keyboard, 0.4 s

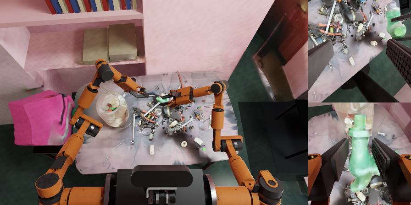R 52 1106 539, -73 67 13, 17 0 98, 33. L -63 1081 558, 51 86 -3, 81 -49 -33, 71. Camera 1453, 0 90 43, 100 0 0

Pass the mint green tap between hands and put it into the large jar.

R> x33 L> d54 r15 s6 k9 q5 l8 z2
